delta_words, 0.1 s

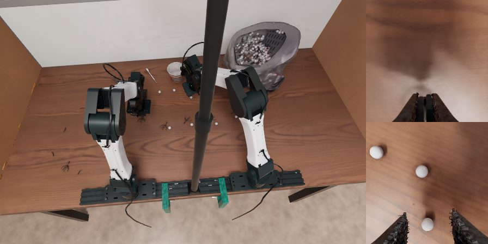R 24 827 670, -20 90 39, 88 -1 47, 34. L -212 844 544, -3 99 16, 100 3 -2, 2. Camera 879, -2 86 51, 100 2 0

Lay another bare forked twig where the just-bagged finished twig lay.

R right 2 down 22 near 9 tipnear 1 ccw 1 close 1 L right 4 down 16 near 4 tipnear 2 tipright 1 close 2
